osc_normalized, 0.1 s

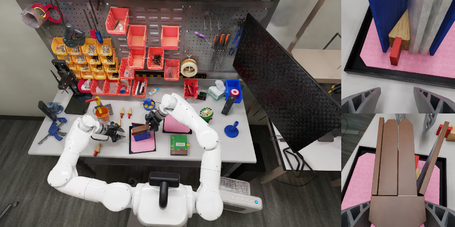R 454 152 123, -20 55 -81, 94 35 1, 44. L 428 328 51, 20 -58 -79, -95 -32 -1, 34. Camera -113 -34 1198, 54 3 -84, 7 -100 1

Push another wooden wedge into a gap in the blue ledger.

[0.000, 0.000, 0.000, 0.000, 0.000, 0.000, 1.00, 0.012, 0.015, 0.001, -0.009, -0.012, 0.146, 0.12]
